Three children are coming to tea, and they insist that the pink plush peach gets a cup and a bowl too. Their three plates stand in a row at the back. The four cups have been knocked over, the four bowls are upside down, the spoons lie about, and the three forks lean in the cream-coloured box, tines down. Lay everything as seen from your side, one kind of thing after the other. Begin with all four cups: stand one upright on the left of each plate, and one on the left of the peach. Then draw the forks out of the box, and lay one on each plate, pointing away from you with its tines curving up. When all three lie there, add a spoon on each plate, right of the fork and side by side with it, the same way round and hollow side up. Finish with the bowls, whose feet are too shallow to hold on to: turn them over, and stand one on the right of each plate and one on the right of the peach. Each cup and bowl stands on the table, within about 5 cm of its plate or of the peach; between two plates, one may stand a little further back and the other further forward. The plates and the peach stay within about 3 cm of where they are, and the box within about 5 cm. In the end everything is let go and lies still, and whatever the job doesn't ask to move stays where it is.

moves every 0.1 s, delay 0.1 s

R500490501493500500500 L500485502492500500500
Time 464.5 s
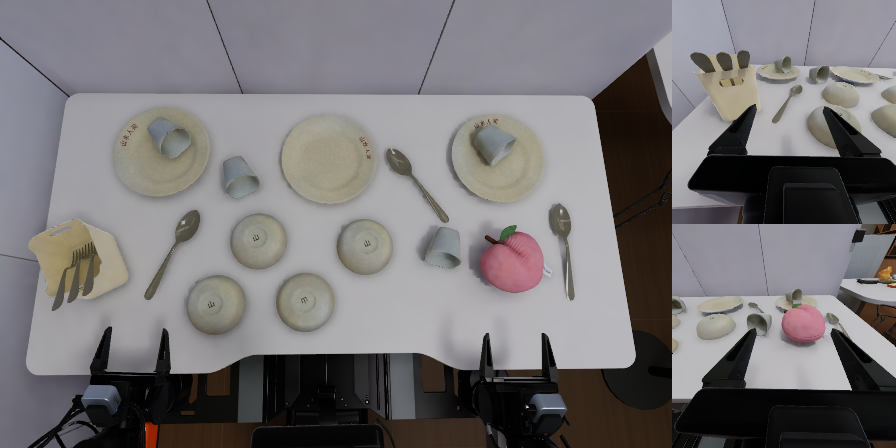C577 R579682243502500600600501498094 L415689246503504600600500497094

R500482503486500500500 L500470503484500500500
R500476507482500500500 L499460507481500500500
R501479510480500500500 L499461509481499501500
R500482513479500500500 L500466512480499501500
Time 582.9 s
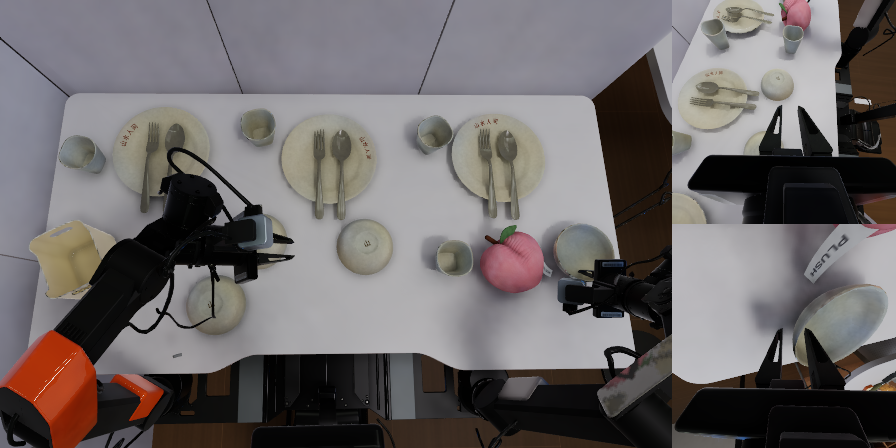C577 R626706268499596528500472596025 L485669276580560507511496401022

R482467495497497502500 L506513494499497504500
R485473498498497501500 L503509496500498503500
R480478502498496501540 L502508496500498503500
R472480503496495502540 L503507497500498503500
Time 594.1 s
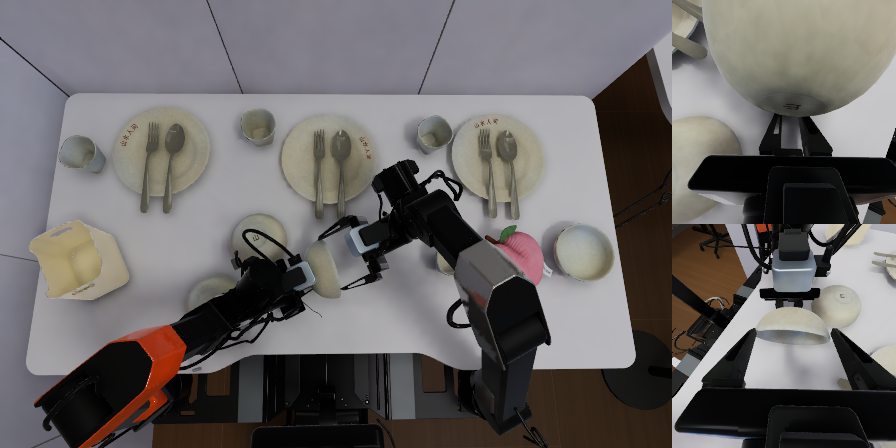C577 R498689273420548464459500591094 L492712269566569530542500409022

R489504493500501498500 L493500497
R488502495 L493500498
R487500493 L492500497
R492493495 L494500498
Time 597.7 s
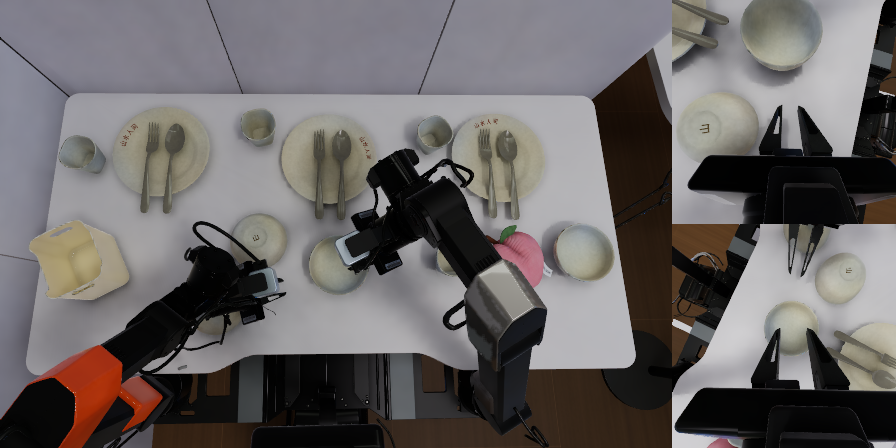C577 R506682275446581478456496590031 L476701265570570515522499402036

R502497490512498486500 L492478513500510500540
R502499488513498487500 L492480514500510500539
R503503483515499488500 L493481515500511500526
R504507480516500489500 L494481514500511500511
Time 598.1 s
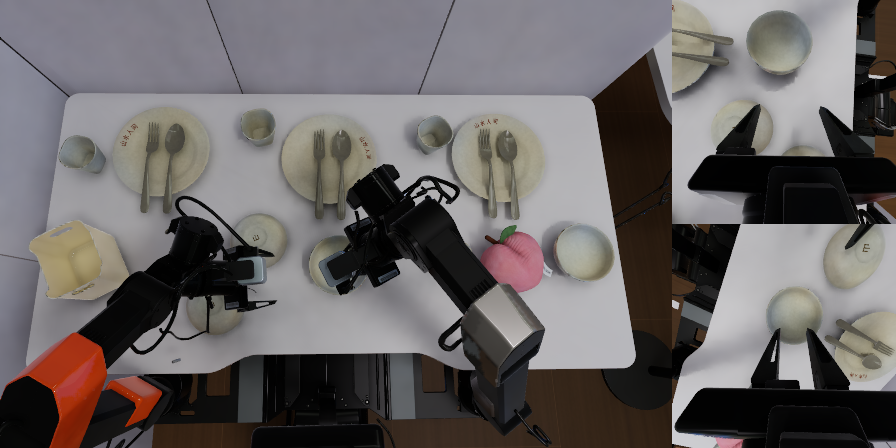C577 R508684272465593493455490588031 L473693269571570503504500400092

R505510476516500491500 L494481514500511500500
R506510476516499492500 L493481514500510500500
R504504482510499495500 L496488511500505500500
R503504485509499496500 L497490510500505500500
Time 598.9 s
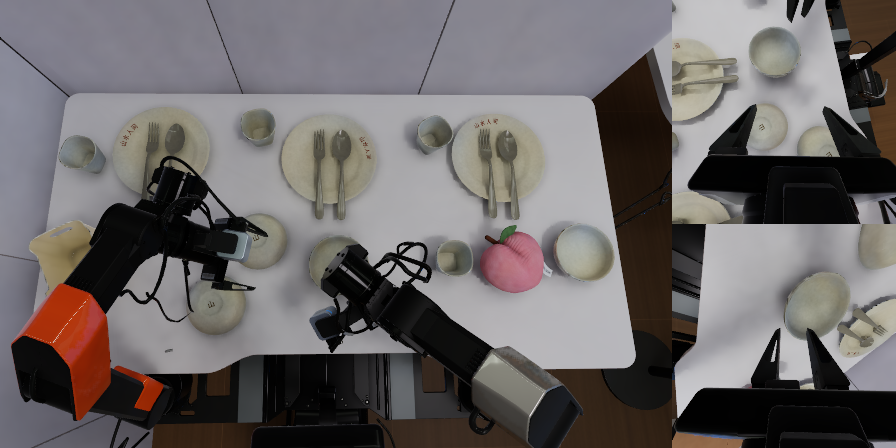C577 R511692263483596520452474584031 L469684274570571487482499402093

R499504499503501500500 L498495504500504500500
R500507498502500499500 L499494506501504500500
R500506498502500499500 L499494506500503500500
R500506499502500499500 L498494505500503500500
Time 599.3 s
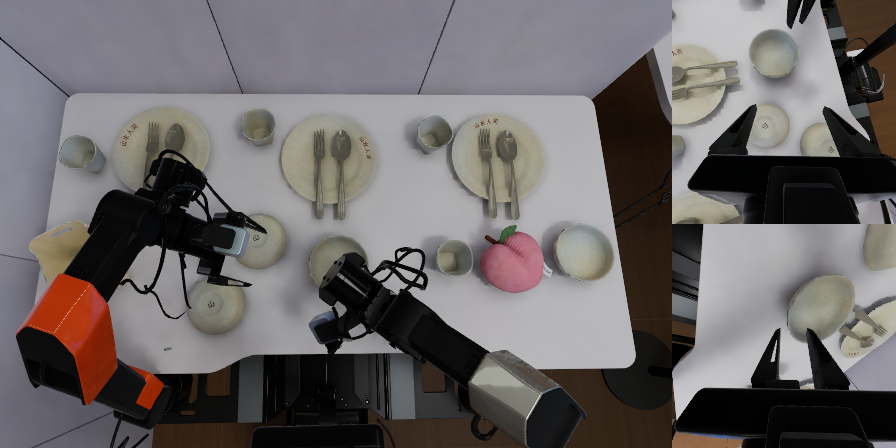C577 R511695262484596523452472583031 L468681275569571483476499403093

R499506499502500499500 L498495506500503500500
R499505499 L499497505
R499502499 L500498504
L501499501
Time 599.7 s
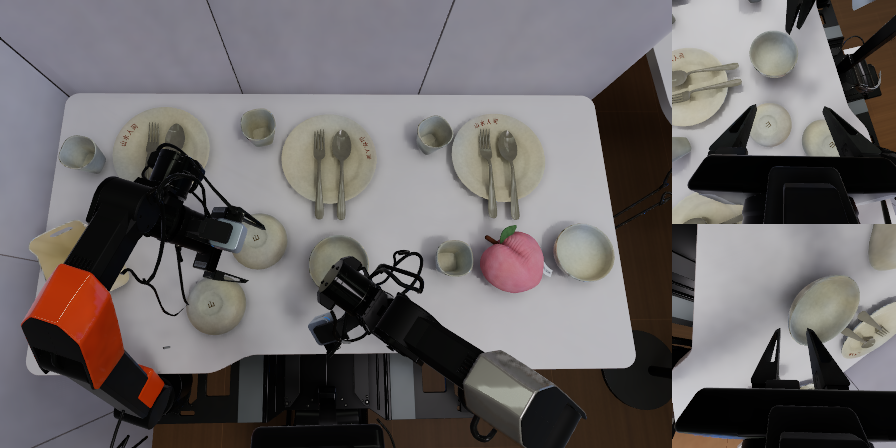C577 R511697262484596524452471583031 L467680276568571480473499404093

L501500501
hold
hold
hold
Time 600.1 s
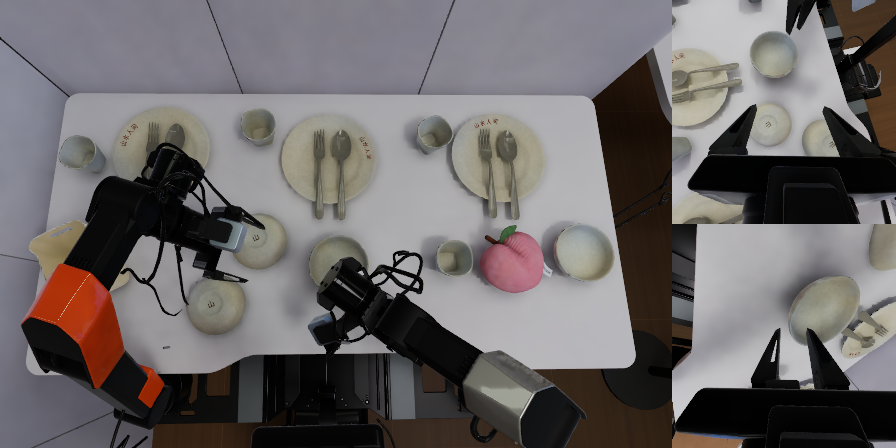C577 R511697262485596525452471583031 L467680277568571481473499404093

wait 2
R501508502
R501515504
R502518503
R502516503500500499500
R503510502
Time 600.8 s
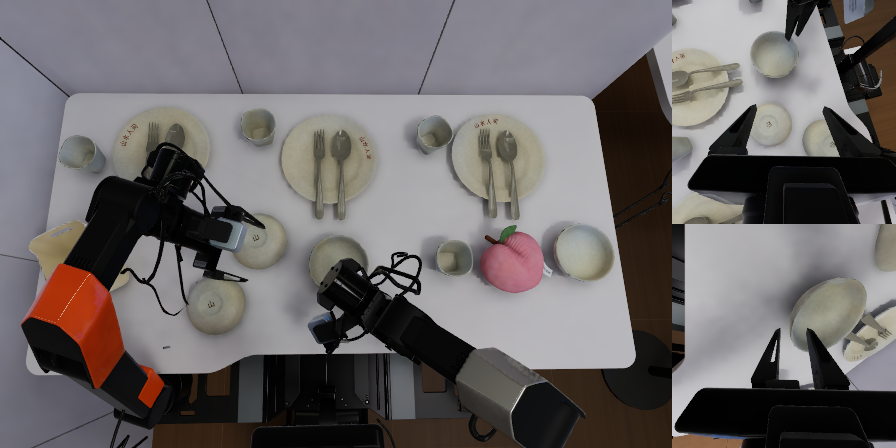C577 R510702263484595526452470583031 L467680277568571481473499404093

R502508503
R500507504
R500509504
R501509503
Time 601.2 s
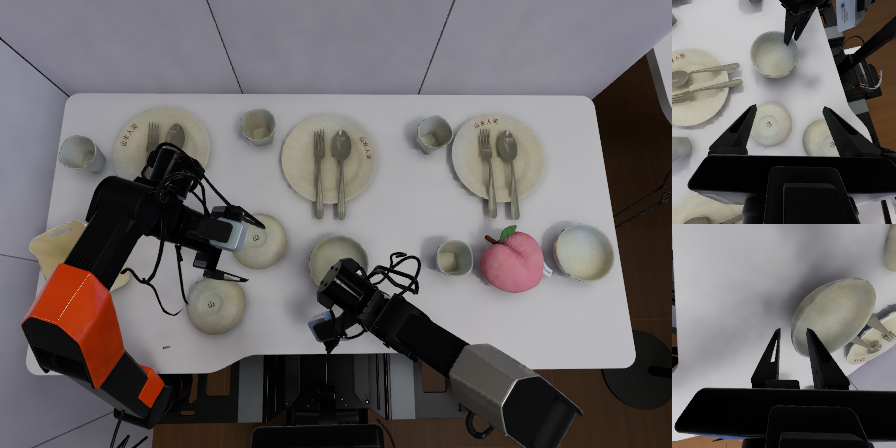C577 R510704263484595526452470582031 L467680277568571481473499404093

R501509503
R501509503
R501506502500500499469
R501503501500500499469
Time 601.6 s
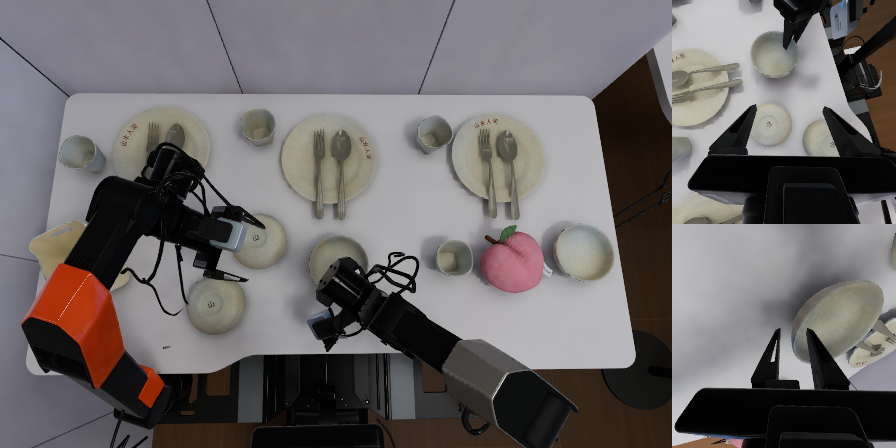C577 R510707264484595526452470582024 L467680277568571481473499404093

R501501501500500500483
R501501501499500500494
R501502500499500500494
R501501501500500499494
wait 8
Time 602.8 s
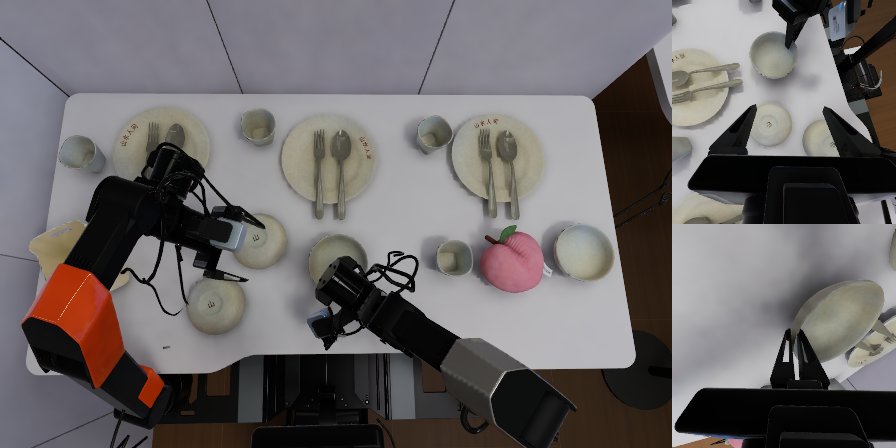C577 R510707265484595527452469582006 L467680277568571481473499404093

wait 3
R503493501
R505484502499501500494
R516476509499505501494
R524472517499508501495
R528473523500510502495
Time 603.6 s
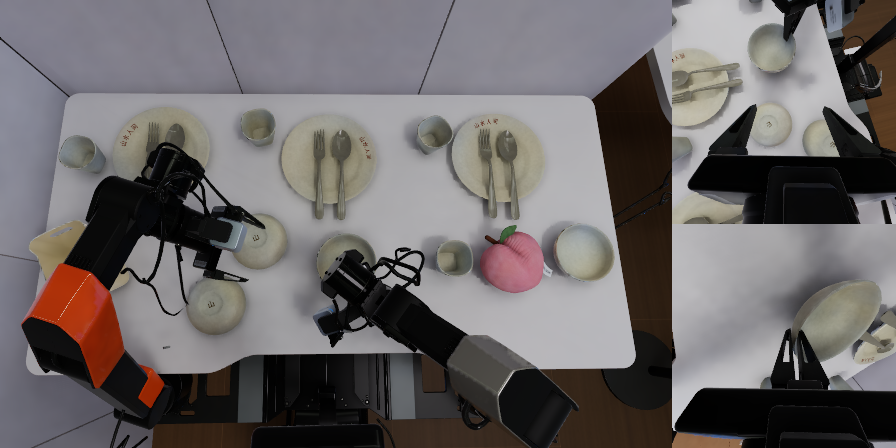C577 R518704266492597521455477586006 L467680277568571481473499404093

R526475525502510504495
R528479523501510503495
R517484515502506503495
R517484517502506503495
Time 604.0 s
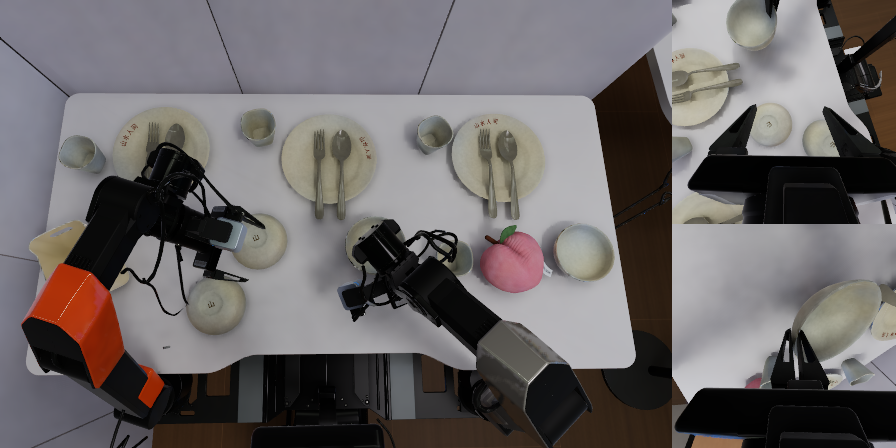C577 R527699273494598520464479591006 L467680277568571481473499404093

R522483519501506502495
R530482524502509502495
R518487518502507502495
R518488517502507501495
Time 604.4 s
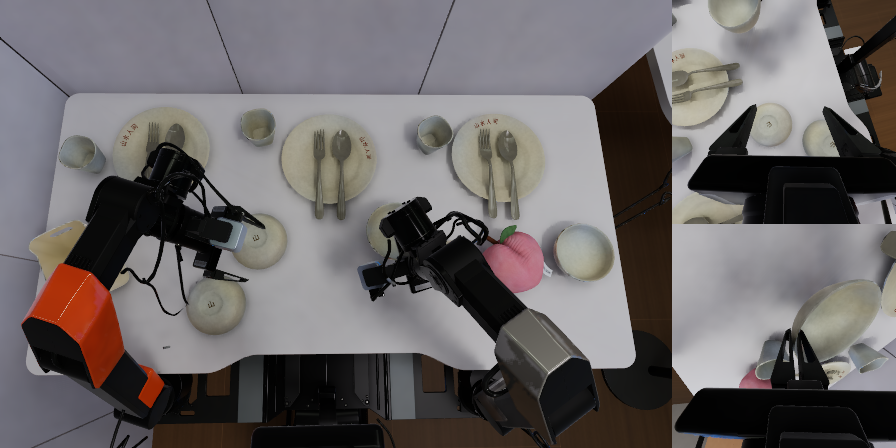C577 R538695279496598518473481594005 L467680277568571481473499404093

R523487519501507501495
R530486523501508501495
R519488517502506502495
R519489517502506502495
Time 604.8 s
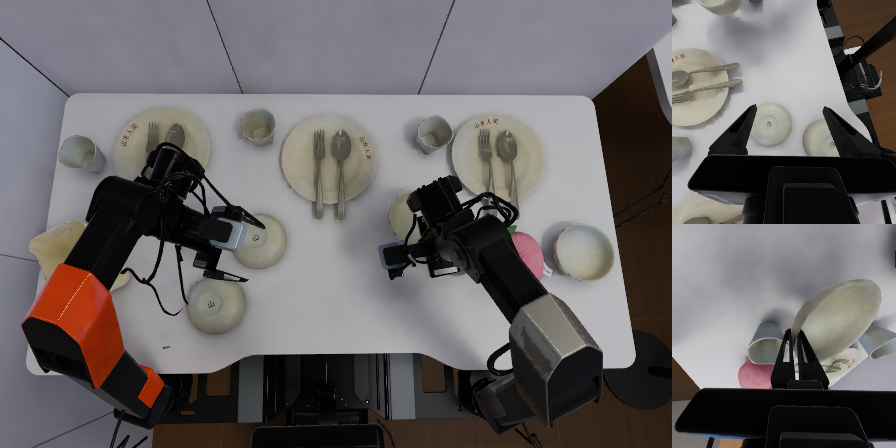C577 R547693285498599517481483597005 L467680277568571481473499404093

R524488519501507501495
R532487524501509500495
R520490517502506500495
R520491517502506500495
